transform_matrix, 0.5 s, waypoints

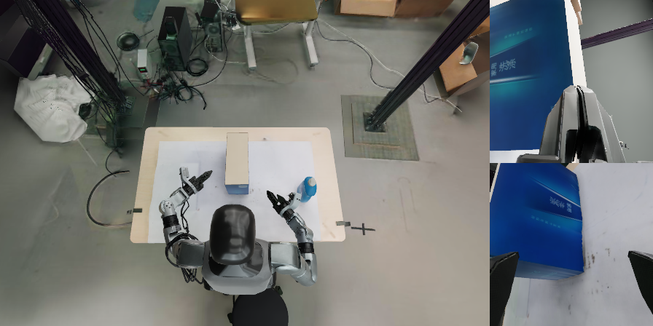R 261 -144 111, 80 49 -35, 1 -59 -81, 82. L 330 131 184, 72 -69 -12, -17 -34 92, 0. Camera -17 -9 1191, 37 0 -93, 3 -100 2
right matrix: 0.604 0.005 0.797 0.261 -0.641 -0.592 0.490 -0.144 0.474 -0.806 -0.354 0.111; gripper: 0.082
left matrix: 0.677 -0.173 0.715 0.330 0.641 -0.339 -0.689 0.131 0.362 0.925 -0.119 0.184; gripper: 0.000

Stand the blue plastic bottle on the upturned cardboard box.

right matrix: 0.366 0.107 0.924 0.209 -0.306 -0.925 0.228 -0.232 0.879 -0.366 -0.306 0.120
left matrix: 0.504 -0.558 0.659 0.342 0.334 -0.578 -0.745 0.141 0.797 0.595 -0.105 0.258
